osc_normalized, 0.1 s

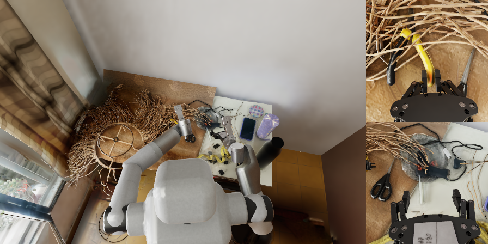R 458 -218 150, 79 13 -60, 16 -99 -1, 70. L 558 -2 32, 50 10 -86, 20 -98 0, 13. Camera -94 18 1224, 50 -3 -86, -7 -100 0

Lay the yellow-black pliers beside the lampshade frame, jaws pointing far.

[0.000, 0.000, 0.000, 0.000, 0.000, 0.000, -1.00, -0.094, 0.014, 0.011, 0.000, 0.001, -0.052, 1.00]
